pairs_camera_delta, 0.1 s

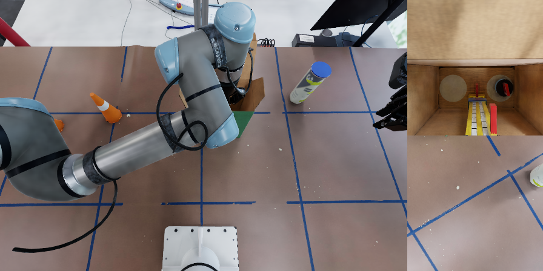R 492 -46 530, -1 35 94, 50 -81 31, 41. L 53 -99 636, -1 35 94, 100 2 1, 33. Camera 796, 1 -35 -94

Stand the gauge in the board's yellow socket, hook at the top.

R: position x=+0 y=+0 z=+0 rotation rx=+0.0 ry=-0.1 rz=+0.0 grip=-1 | L: position x=+0 y=+4 z=+12 rotation rx=+0.0 ry=+0.0 rz=+0.1 grip=-33
